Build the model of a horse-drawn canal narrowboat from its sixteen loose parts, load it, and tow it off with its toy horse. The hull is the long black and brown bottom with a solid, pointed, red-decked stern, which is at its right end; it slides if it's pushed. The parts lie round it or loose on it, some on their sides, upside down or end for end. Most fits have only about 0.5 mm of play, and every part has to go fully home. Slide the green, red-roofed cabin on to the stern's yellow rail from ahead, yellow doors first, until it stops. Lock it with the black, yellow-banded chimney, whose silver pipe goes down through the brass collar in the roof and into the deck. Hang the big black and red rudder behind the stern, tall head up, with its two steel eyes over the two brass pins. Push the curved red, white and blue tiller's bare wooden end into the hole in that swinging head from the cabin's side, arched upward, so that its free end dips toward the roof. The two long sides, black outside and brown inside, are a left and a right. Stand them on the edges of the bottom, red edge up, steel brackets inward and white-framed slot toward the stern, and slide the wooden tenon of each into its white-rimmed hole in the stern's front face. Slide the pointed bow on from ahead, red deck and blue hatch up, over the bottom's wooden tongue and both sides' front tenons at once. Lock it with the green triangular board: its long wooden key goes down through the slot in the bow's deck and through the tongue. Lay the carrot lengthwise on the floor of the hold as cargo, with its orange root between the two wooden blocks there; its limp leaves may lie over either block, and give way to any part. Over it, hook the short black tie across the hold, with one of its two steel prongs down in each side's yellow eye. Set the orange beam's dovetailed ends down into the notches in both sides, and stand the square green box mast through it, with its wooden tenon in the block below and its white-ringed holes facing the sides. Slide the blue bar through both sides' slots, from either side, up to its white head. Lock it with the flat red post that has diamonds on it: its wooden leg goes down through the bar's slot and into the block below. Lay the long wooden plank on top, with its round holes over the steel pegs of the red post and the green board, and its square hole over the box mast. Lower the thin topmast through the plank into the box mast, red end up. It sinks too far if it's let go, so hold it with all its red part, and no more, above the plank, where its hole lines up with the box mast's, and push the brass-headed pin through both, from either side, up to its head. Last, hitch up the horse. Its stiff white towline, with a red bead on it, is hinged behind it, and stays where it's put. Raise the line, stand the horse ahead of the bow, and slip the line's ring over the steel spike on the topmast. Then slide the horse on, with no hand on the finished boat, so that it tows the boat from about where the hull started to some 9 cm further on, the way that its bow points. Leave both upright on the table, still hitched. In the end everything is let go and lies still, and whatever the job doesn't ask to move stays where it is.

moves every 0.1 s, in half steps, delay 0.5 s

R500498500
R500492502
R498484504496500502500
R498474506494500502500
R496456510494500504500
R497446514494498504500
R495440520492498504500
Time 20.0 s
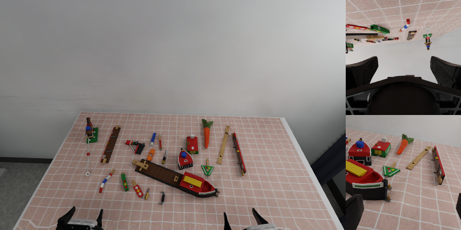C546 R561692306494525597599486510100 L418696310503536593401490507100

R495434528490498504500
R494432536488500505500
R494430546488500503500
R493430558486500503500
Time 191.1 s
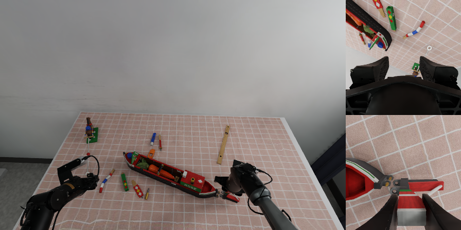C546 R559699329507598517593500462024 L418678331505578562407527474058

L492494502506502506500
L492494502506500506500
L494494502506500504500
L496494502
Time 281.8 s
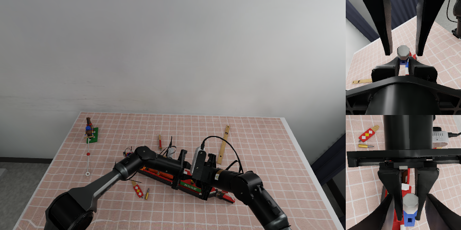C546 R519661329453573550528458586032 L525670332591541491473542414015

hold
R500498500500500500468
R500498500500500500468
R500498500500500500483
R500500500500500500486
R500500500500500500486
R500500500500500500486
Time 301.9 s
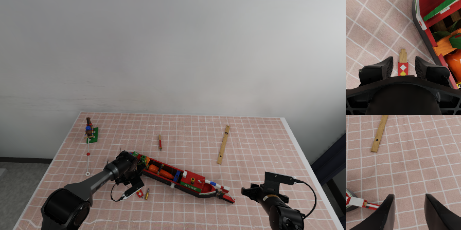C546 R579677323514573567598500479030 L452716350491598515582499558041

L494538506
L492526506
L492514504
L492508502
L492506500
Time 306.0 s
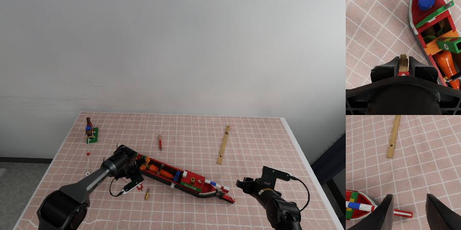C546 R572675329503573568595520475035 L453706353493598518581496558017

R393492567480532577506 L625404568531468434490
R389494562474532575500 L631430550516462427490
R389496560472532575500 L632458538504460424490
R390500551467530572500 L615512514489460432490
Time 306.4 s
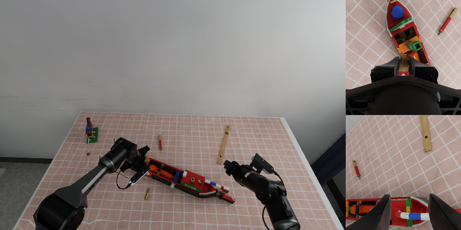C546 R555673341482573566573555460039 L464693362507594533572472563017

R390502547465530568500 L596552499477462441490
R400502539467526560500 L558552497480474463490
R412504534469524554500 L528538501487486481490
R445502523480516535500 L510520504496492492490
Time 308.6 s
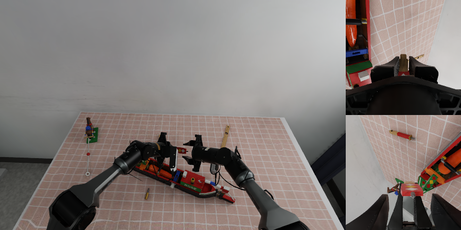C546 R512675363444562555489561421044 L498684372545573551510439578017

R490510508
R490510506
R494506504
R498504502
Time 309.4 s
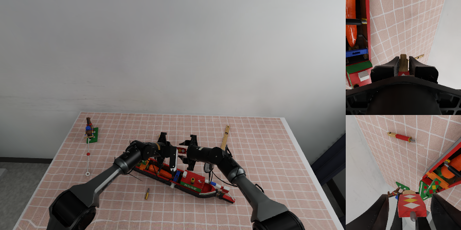C546 R509680366446563556488560421044 L498684372545573551510439578017

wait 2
R500500498502498498460
R500500498502498500460
R500500500502500500472
R500500500502498498476
R500502498500500500476
R500502498500500500476
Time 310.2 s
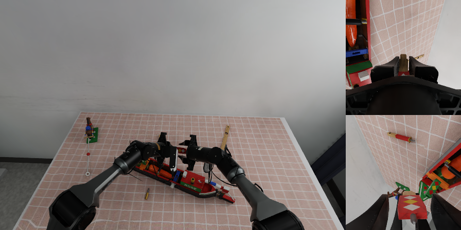C546 R508680367446563556488560421037 L498684372545573551510439578017

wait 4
L502498500500498498514
L502492500500498496513
L489480489500498498510
L475466479
L461454472500496500500
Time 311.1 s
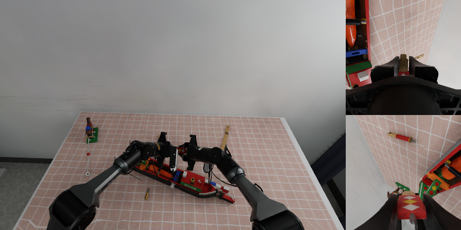C546 R508680367446563556488561421025 L498684372545573551510439578017

L453448472500494498500
R494502496506488490490 L431456485496480494500
R490504493511474479490 L410466496492468490500
R484508491519462469490 L386472500487456485500
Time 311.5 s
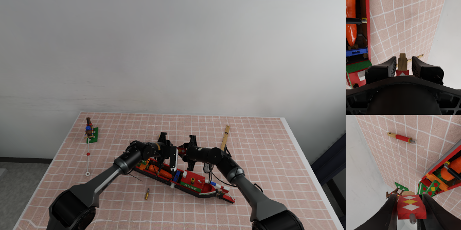C546 R508680367446563556490561422025 L498683371545573551510439579029

R481512489522454463490 L370474496487448481500
R479516487524446459490 L357474489487442479500
R479520485526440455490 L353474481487438475500
R481520485528436453490 L350478471487434473500
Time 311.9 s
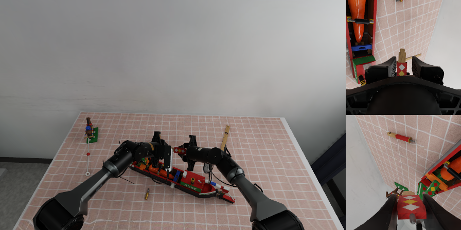C546 R508680366446563556492562422025 L491676367544573552504440580029

R483522485530436452490 L352482461487432473500
R485522485530434454490 L355488451489430471500
R487522485530432454490 L357494443491428470500
R489522485530432454490 L365500435492428468500
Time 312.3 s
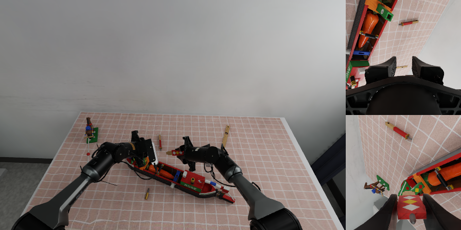C546 R505682364445567550523570432025 L470672366535573558473448581029

R491522484528430457490 L370504428492428468500
R493522484528430457490 L380512422494428468500
R495522484528430457490 L386516418496428468500
R499522484528430459490 L398522415498430468500
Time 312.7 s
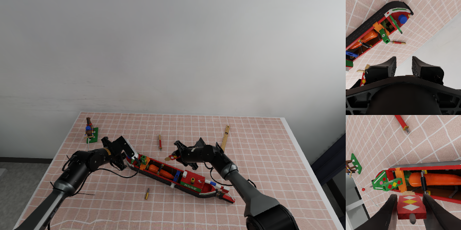C546 R503685362445573541561568459025 L446669359523573564436462566029

R501522486526428459490 L408524414501432470500
R503522488524428461490 L424526422501440474500
R503520488524426461490 L434526429501444476500
R505520488522426461490 L458516456501464486500
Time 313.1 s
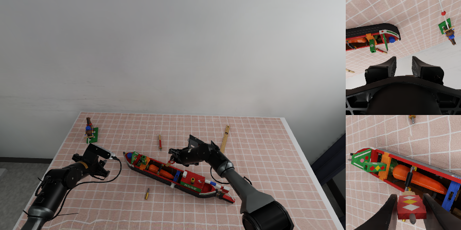C546 R501688359448579533583555498025 L426670347508573568408479534029

R507520488522426461490 L479508477502482494500
R511520489520426463490 L490502493
R513522489518424463490 L492500496
R512522491515436469490 L494498496
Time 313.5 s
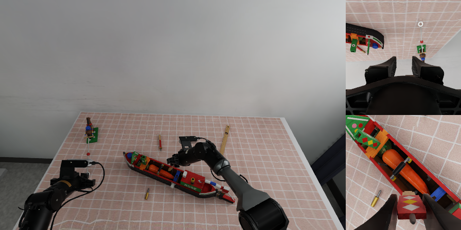C546 R501691356454585526585534539025 L412674333495573568400496497029

R510522494511448473490 L494498498
R506530496507468484490 L496498498
R502536498504480492490
R500528500500490496490
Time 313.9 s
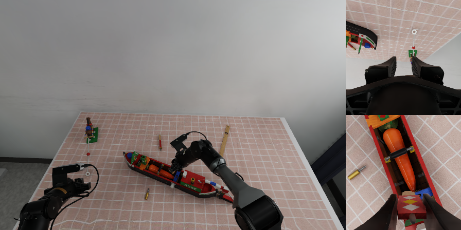C546 R503694354462591519566512574025 L408676329491573568401501486029

R500520502
R500512502
R500506502
R500506502
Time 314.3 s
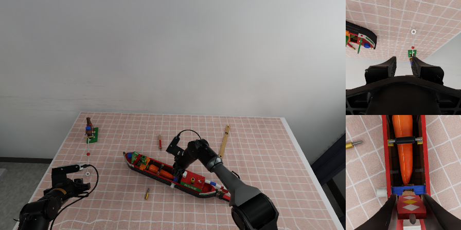C546 R504697353469594515544500590025 L408676329491573568401501485029

R500506500
hold
hold
hold
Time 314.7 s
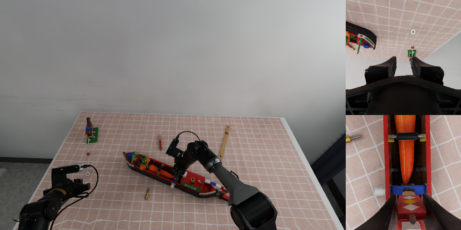C546 R504700353469594514542499591025 L408676329490573568401500485029

hold
hold
hold
hold
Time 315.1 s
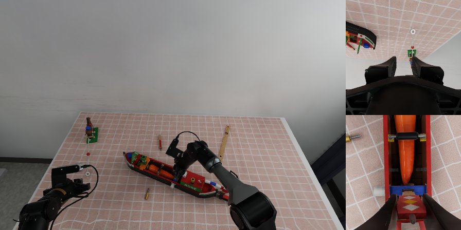C546 R504700353470594514541500591025 L408676329490573568401500485029

R500500502
R502500502500502502490
R502504502
R500508500
R500508502
R502508502
R502510502
R502514502
R502514502
R502516502
R502512502
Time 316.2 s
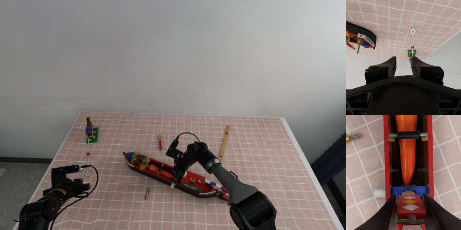C546 R504702353469594514541500591025 L408675329490573568401500485029

R502510502
R502508500
hold
hold
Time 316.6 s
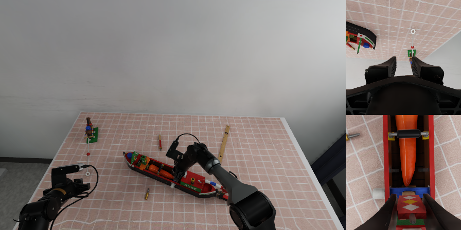C546 R504703353469594514541500591025 L408675329490573568401500485029

hold
R502506500
R502514502
R502518502
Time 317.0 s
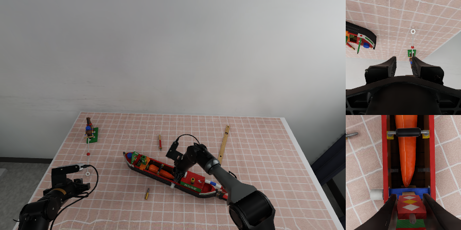C546 R504705353469594514541500591025 L408675329490573568401500485029

R502520502
R502518502
R502518504
R502518502
R500514500
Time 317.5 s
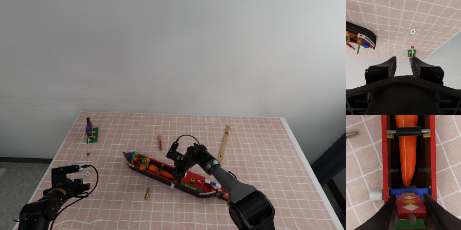C546 R504706353469594514541500591025 L408675329490573568401500485029

R500512500
R500512500
R500512500
R500512500
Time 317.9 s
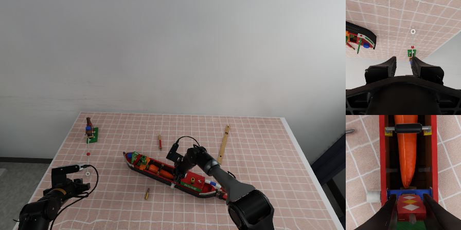C546 R504709353469594515541500591025 L408675329490573568401500485029

R500512500
R500510500
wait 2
R500500500500500500516
R500496500500500502516
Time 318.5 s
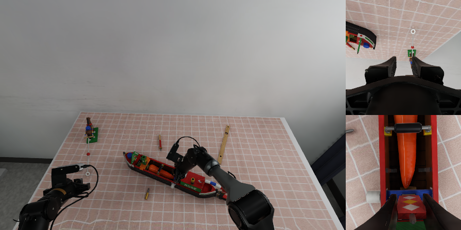C546 R504709353469594515542500591025 L408675329490573568401500485029

R506474498500500500513
R514442493
R518416491
R522396493506500502500
R528382493510502504500
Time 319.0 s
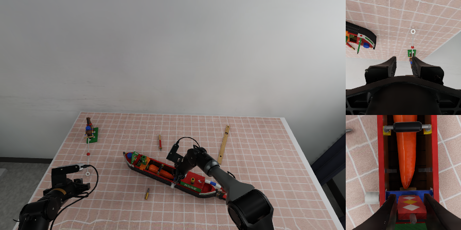C546 R504711353469594515542500591033 L408675329490573568401500485029

R532376490512504503500
R536378496512508505500
R538384500512512505500
R550426530508528502500
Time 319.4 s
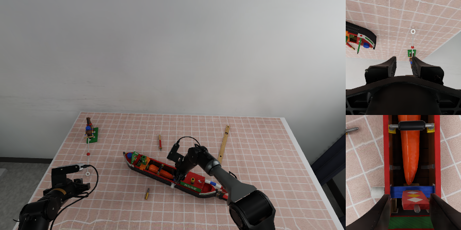C546 R505706352468594513541501591040 L408675329490573568401500485029

R557466555504542498500
R576502586500560496500
R589522606498572496500
R604532617502578498505
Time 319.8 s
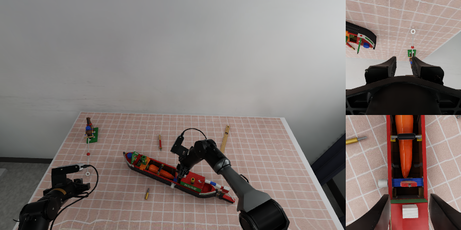C546 R508690351465592518543498590040 L408675329490573568401500485029

R612532619506582498505
R618530614508582500500
R622528610510582502500
R627528604512582503500
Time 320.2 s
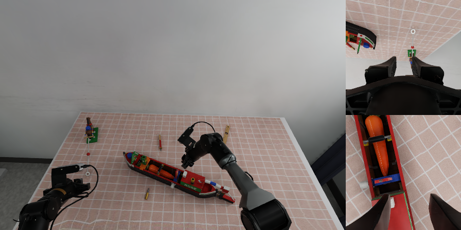C546 R517687361472592526563497578040 L408675329490573568401500485029

R631528598516580503500
R637528589518578503500
R638528585520578503500
R632524574520572503500
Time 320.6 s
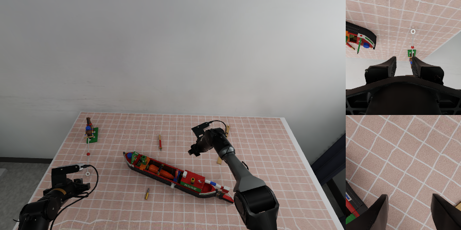C546 R534698379487593535590496543045 L408675329490573568401500485029

R625520562520566503500
R595518549518546501500
R568518541516532501500
R539500528512516499500
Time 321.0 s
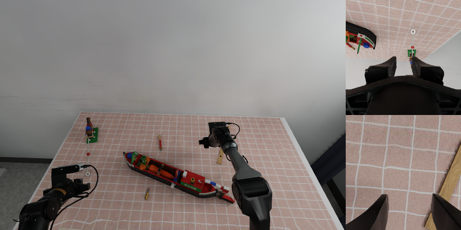C546 R554708394504591541600496500045 L408675329490573568401500485029

R521482517510508498500
R513468511508504498500
R513462511508504498500
R510464509508504498500
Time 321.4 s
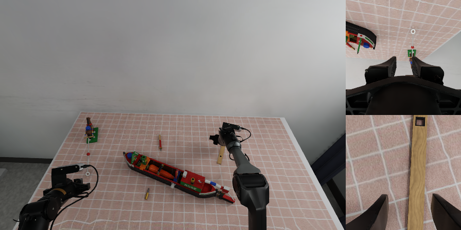C546 R571718403516589543594498467045 L408675329490573568401500485029

R510466509506504498500
R510472506
R508476502
R506486498
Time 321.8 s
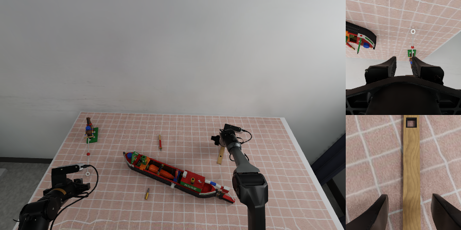C546 R573722405518588544593499464045 L408675329490573568401500485029

R504494498
hold
hold
hold
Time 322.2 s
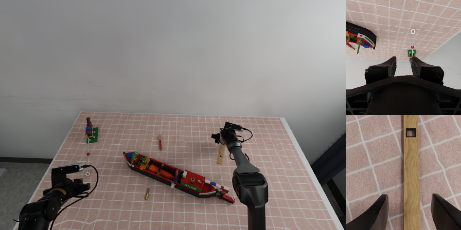C546 R574719406519587546593500463045 L408675329490573568401500485029

hold
R504524508
R509546518502498498500
R509556520
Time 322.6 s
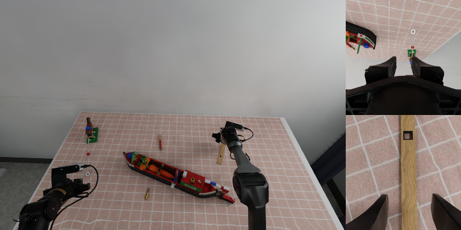C546 R575718406519587546593499462045 L408675329490573568401500485029

R507558520
R505542514
R501528512
R500516510
R498510508
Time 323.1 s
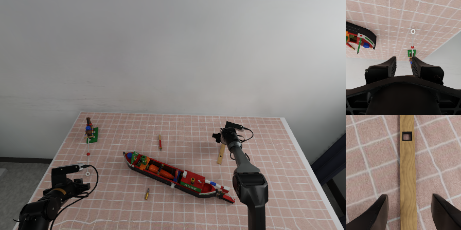C546 R576720407520587546593499462045 L408675329490573568401500485029

R498508506
R498508506
R498508504
R498508504
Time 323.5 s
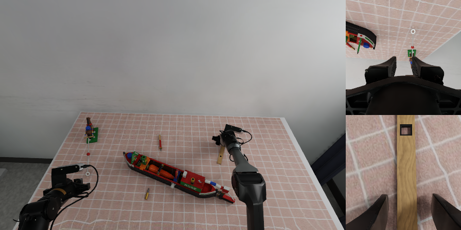C546 R577726408520587546593498462045 L408675329490573568401500485029

R498508504
R498508502
R500504500500500500460
R500500500500500500460
R500500500500500500471
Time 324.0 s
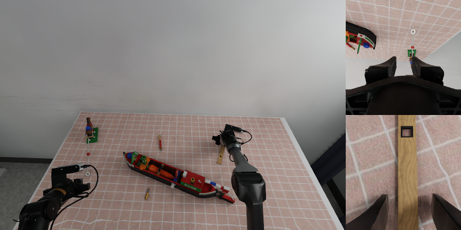C546 R577727409520586546593499463045 L408675329490573568401500485029

R500500498500500500480
R500500498500500500480
R500500500500500500480
R498484498
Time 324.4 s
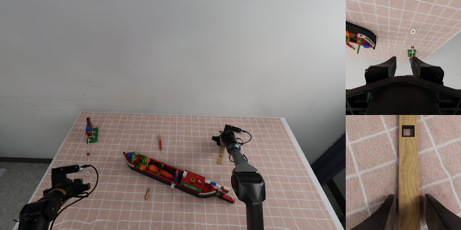C546 R576727409520586547593499463026 L408675329490573568401500485029

R498466496500500502490
R498448496
R498430498
R498442498
R498464498
R498484496
R498492496
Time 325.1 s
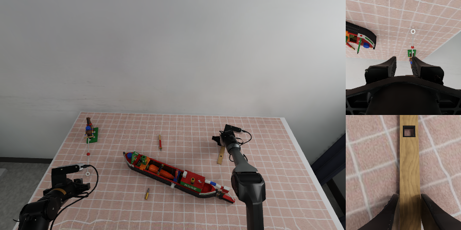C546 R577726409520586546593499462021 L408675329490573568401500485029

R498492496
R498492496
R498490498
R498492500
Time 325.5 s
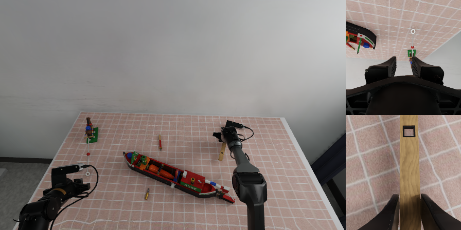C546 R577719409520586547593499462021 L408675329490573568401500485029

R498494500
R500496502
hold
hold
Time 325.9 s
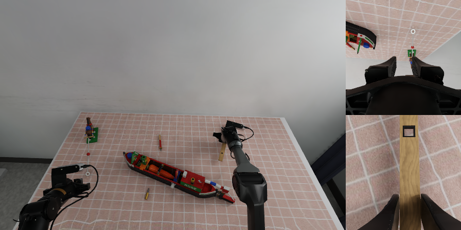C546 R577719409519586547593499462021 L408675329490573568401500485029

hold
hold
hold
R462494494496486500490
